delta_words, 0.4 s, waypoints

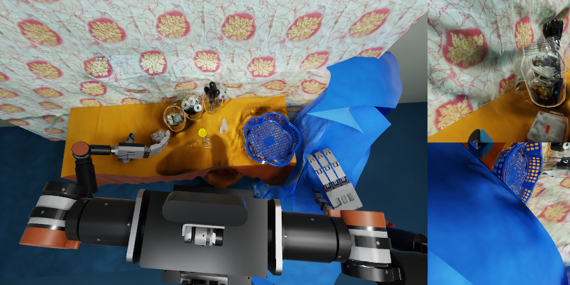R 480 1036 156, 6 82 57, -5 57 -82, 141, tips -102 -34 149, -164 -200 127, -134 -218 125, -105 -236 123. L -372 1112 402, -3 18 98, 98 -16 6, 144, tips -104 36 147, -157 205 127, -126 220 127, -95 234 127. Camera 1238, 0 95 31, 100 0 0

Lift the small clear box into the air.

R close 1t500500500m500499500r499499499 L right 63 down 55 near 24 tipaway 7 ccw 10 tipright 1 close 1t500500500i500500500m500500500r500500500
